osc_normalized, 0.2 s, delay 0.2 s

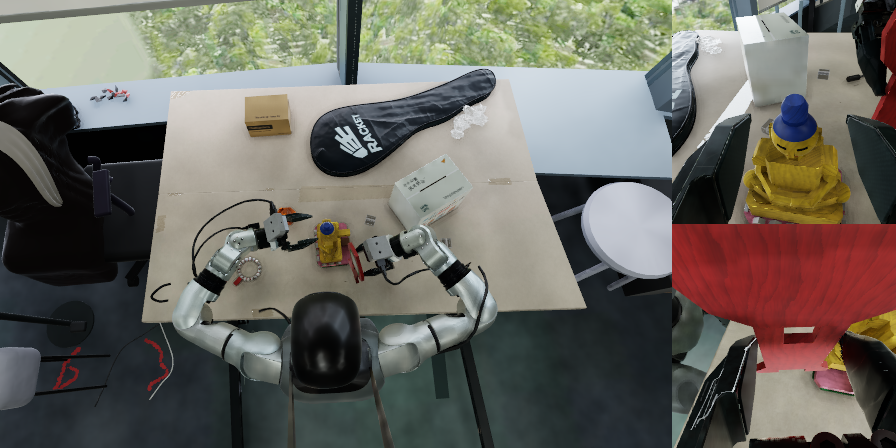R 206 -78 162, -20 80 -57, 96 27 4, 48. L 293 33 195, 21 -96 -17, -98 -21 -5, 54. Camera 3 -15 1039, 33 -2 -94, -6 -100 0

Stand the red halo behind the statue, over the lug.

[0.156, -0.028, -0.069, 0.042, 0.032, -0.150, 0.88, -0.002, -0.003, -0.002, 0.000, 0.000, 0.000, -0.31]
